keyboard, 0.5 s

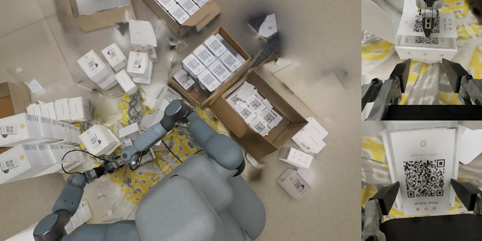R -273 1304 -49, 0 100 -1, 92 0 39, 84. L -387 1273 -100, 67 64 37, 48 0 -88, 50. Camera 1424, 0 99 13, 100 0 0

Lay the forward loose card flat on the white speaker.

R> f21 w1 x8
